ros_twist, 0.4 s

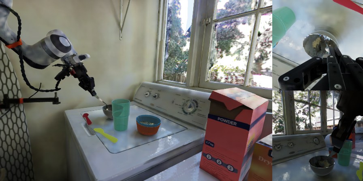R 484 237 153, 49 -18 -85, -22 92 -32, 2. Camera 268 -498 301, 55 82 -16, 83 -55 5

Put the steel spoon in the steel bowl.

twist: {linear: {x: 0.000, y: 0.000, z: -0.039}, angular: {x: 0.00, y: 0.00, z: 0.00}}
gripper: {position: 0.024}
